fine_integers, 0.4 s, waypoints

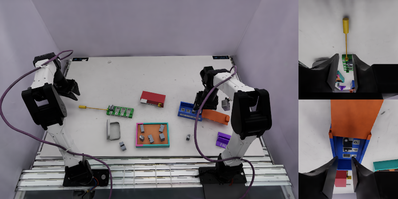R 328 -233 73, 0 0 -100, -97 25 0, 28. L 382 401 116, 1 0 -100, 98 -19 1, 30. Camera -172 7 881, 56 1 -83, -2 -100 -2
32797,-23291,7278,19288,-24772,-37,2797,38243,40052,11593,24209,19997,128,2999

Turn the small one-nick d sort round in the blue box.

32280,-23160,7154,18828,-25161,-167,2742,38294,39959,11566,24211,19963,157,3044
